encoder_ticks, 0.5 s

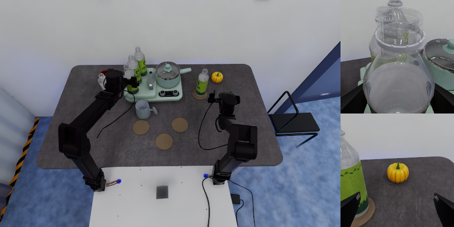R joints -10 86 37 39 0 0, 440 -381 167, 96 -17 -23, -18 -98 0, 87. L joints -16 99 78 2 1 -2, 514 143 253, 90 -28 -33, -29 -96 2, 64. Camera -198 -42 977, 53 -3 -85, -5 -100 0
1938,3030,2467,2487,2050,2046,87,1863,3175,2938,2066,2055,2031,64

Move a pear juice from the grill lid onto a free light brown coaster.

1938,3030,2467,2487,2050,2046,88,1679,3100,2884,2054,2033,2028,58
